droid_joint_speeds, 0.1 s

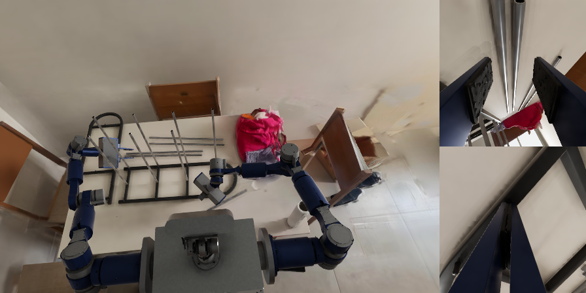R joints -14 99 -6 -73 66 69 -46, 370 23 29, 22 22 -95, 69 65 31, 0. L joints -144 -72 95 -30 -57 75 -58, 640 421 41, 34 -59 -73, 89 -4 45, 39. Camera -122 -44 1228, 54 -2 -84, -8 -100 -3

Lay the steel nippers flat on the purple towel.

[0.00, 0.00, 0.00, 0.00, 0.00, 0.00, 0.00, 1.00, 0.07, 0.02, -0.04, -0.41, 0.06, 0.19, -0.27, 0.56]
